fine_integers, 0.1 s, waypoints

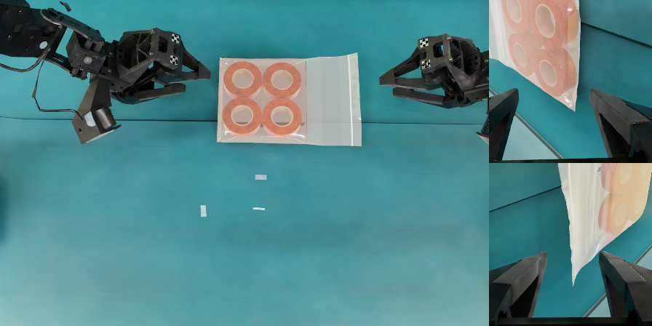R 185 -212 66, 1 78 -62, -1 62 78, 40. L 183 90 72, 0 -77 -64, 2 64 -77, 55. Camera -164 5 797, 30 0 -95, 1 -100 0
18486,-21224,6568,-60,28167,13624,3966,18292,8958,7205,260,28386,-13293,5478

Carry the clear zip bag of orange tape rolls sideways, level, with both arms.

18305,-21457,6550,35,28166,13631,4016,18334,9211,7092,153,28419,-13301,5636
